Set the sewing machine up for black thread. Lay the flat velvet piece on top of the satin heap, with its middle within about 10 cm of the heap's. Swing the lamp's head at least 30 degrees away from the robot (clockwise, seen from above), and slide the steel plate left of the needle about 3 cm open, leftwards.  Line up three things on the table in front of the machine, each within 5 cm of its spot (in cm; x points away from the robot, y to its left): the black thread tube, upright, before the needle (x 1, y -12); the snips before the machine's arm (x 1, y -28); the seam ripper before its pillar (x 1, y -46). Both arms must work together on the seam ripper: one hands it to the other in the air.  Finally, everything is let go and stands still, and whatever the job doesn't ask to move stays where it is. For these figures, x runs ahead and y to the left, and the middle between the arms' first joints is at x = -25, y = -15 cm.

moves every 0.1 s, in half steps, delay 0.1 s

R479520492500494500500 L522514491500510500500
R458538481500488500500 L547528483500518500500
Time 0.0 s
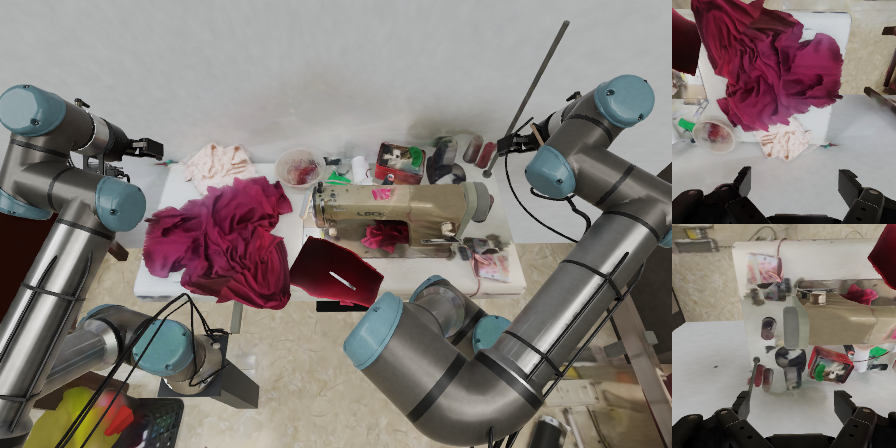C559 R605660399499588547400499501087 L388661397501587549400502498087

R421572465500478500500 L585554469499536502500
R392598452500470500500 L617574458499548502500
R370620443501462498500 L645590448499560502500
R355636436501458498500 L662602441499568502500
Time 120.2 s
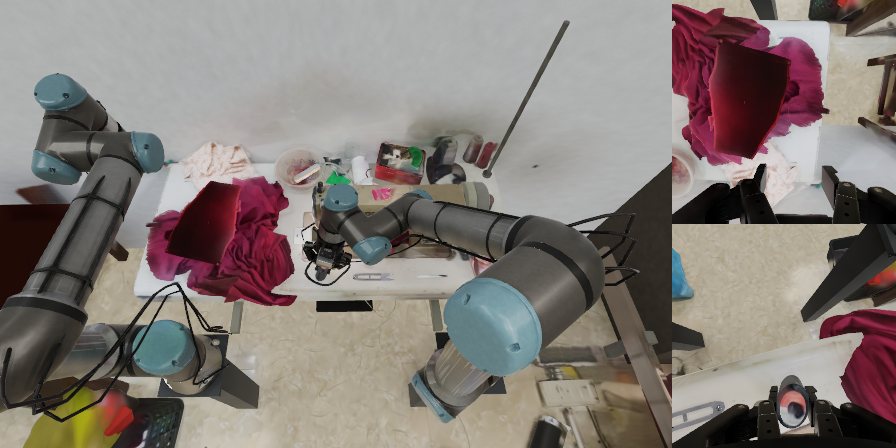C559 R490748366484598488404487525031 L370690412500597524400500498059

R503504499
R503504499
R503504499
R503504499
R503502499
R503502499
R503502499498500499534
R503502499498500499534
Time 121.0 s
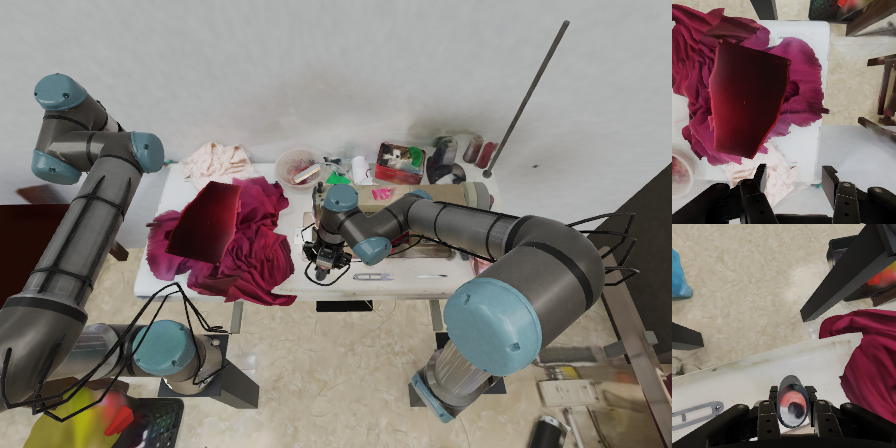C559 R490748366483598488404487525031 L370690412500597524400500498059

R503502499498500499534
R503502499500500500534
R503500499500500500525
R503500499500500500511
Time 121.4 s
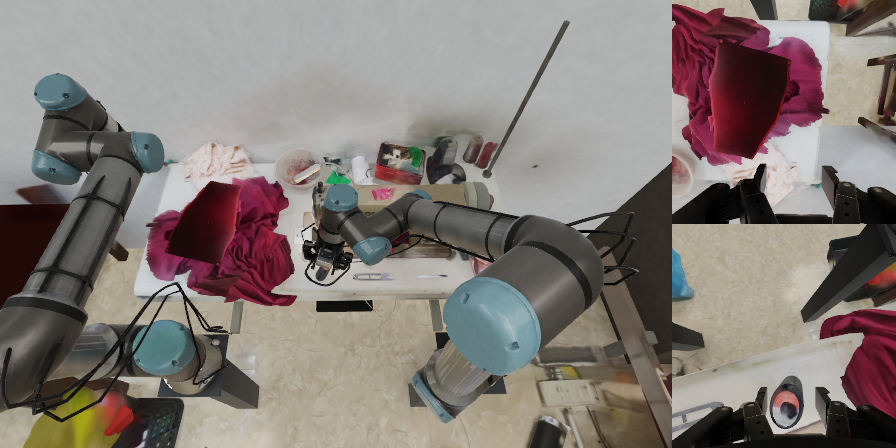C559 R490748365484598488404487525065 L370690412500597524400500498059

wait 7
R502480501
R504458500
R509432500
R513412500
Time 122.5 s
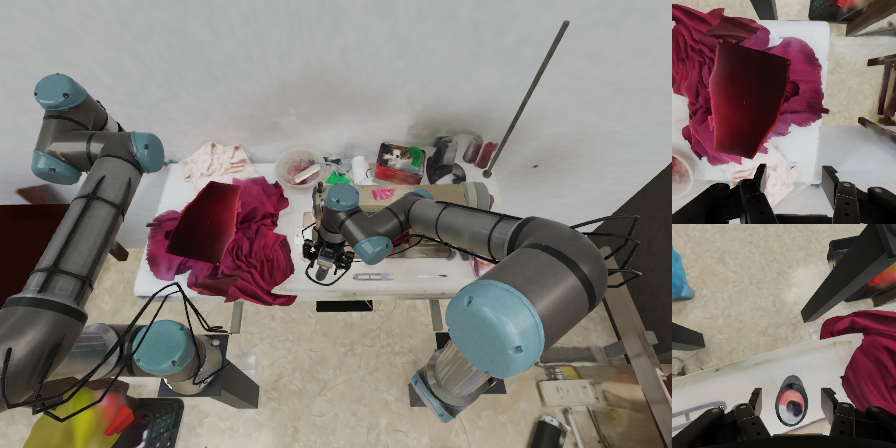C559 R491745365484598488404487525065 L370690412500597524400500498059

R523394498504496497500
R533382497507492495500
R558370496517482488500
R578360492525474481500
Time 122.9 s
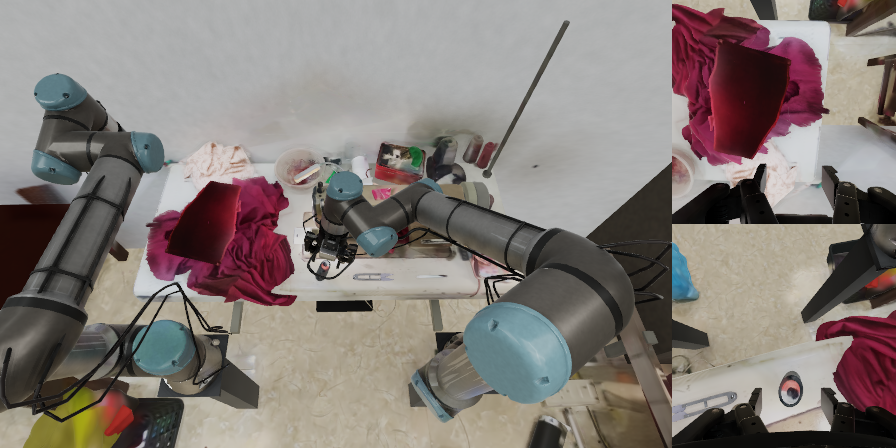C559 R493733365485598489403488522065 L370690412500597524400500498059

R592358491531466478500
R598360487533464474500
R589378487530466477500
R578396488526470480500
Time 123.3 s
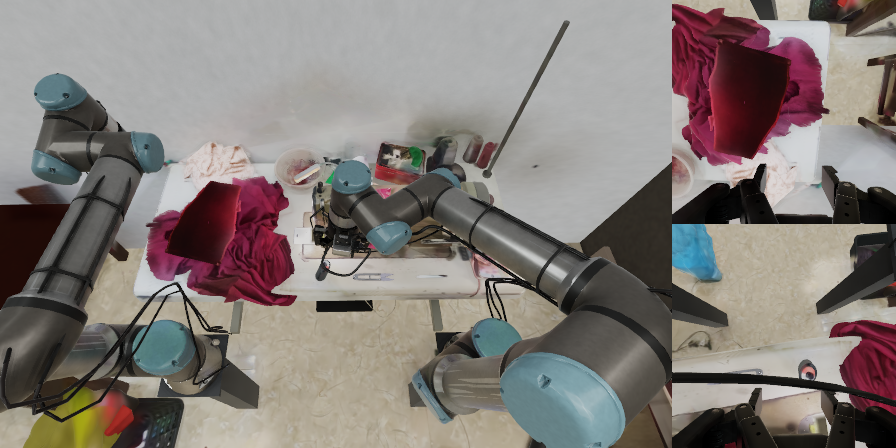C559 R504716364495600501400495508065 L370690412500597524400500498059

R554428491518480487500
R534456495511486492500
R520476497506492496500
R510488498
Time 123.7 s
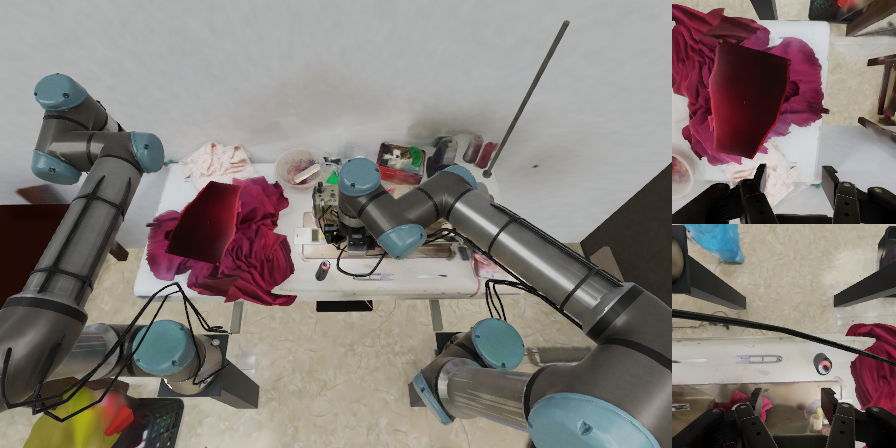C559 R510708363500600507400500500065 L370690412500597524400500498059

R504494500
hold
hold
hold
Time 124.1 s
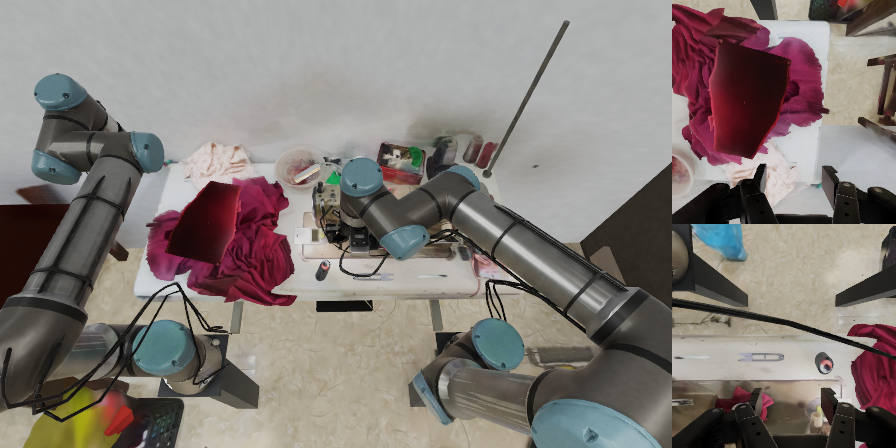C559 R511707363500600509400500498065 L370690412500597524400500498059

hold
hold
hold
hold
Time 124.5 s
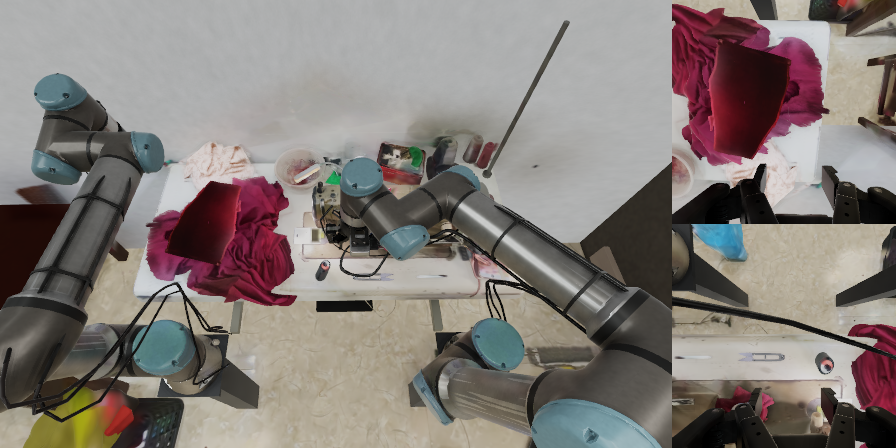C559 R511707363500600509400500498065 L370690412500597524400500498059

hold
hold
hold
hold
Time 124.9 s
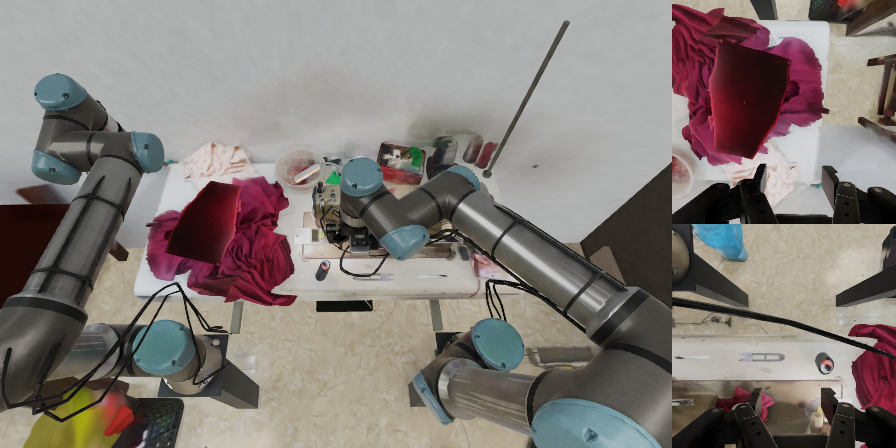C559 R511707363500600508400500498065 L370690412500597524400500498059

hold
hold
hold
hold
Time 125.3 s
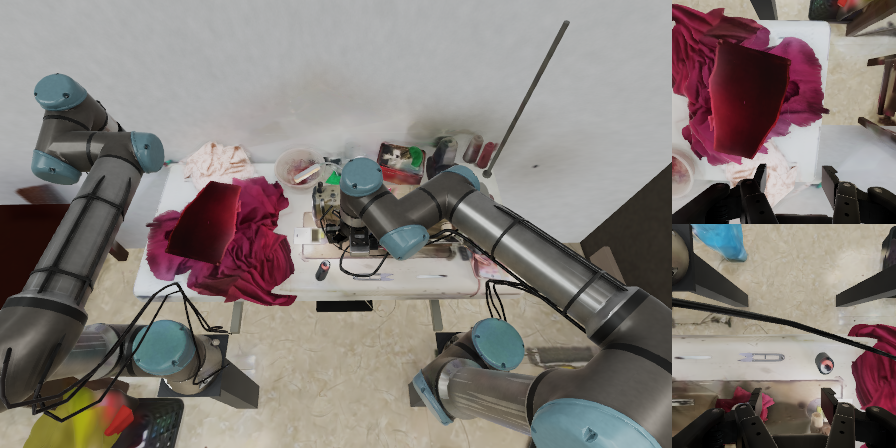C559 R511707363500600508400500498065 L370690412500597524400500498059

done
